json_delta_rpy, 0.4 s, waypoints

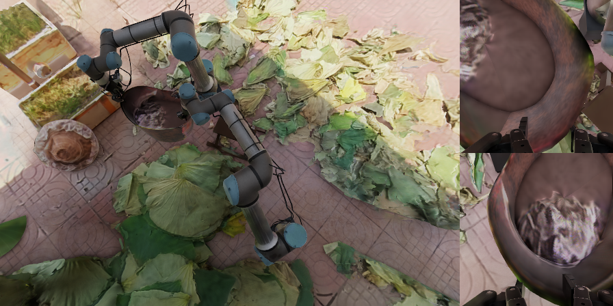R 510 -556 415, -19 15 -97, 28 96 9, 48. L 211 -268 415, 6 -10 -99, -100 5 -6, 47. Camera 295 418 1712, -14 -29 -95, -90 44 0

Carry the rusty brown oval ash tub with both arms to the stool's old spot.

{"right": {"position": {"x": -1.9, "y": 14.3, "z": 24.0}, "rotation": {"roll": -0.4, "pitch": -0.5, "yaw": -0.7}, "grip": 0.09}, "left": {"position": {"x": -0.1, "y": 13.4, "z": 28.0}, "rotation": {"roll": -1.1, "pitch": -0.1, "yaw": -0.1}, "grip": 0.08}}
